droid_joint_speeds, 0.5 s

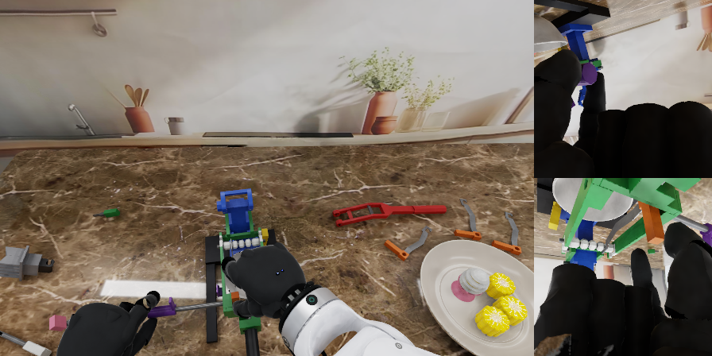R joints -70 -51 26 -116 -52 27 7, 363 37 146, -4 71 -70, -98 -15 -10, 25, tips 5 -130 199, 15 -160 189, -25 -133 94, -8 -135 88, 8 -125 80. L joints 118 -50 -67 -100 72 16 48, 347 174 103, 51 -64 -58, 80 10 59, 13, tips -1 138 196, 5 154 185, -23 131 94, -13 128 84, 4 124 76. Camera 160 -10 625, 69 0 -73, 0 -100 0

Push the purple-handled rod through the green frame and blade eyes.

[-0.01, -0.05, -0.02, 0.08, -0.02, -0.01, -0.05, 0.75, 0.000, 0.000, 0.000, 0.000, 0.000, 0.000, 0.000, 0.000, 0.000, 0.000, 0.000, 0.000, 0.000, 0.000, 0.000, 0.01, -0.01, 0.00, 0.00, -0.01, 0.00, 0.01, 1.00, 0.000, 0.000, 0.000, 0.000, 0.000, 0.000, 0.000, 0.000, 0.000, 0.000, 0.000, 0.000, 0.000, 0.000, 0.000]
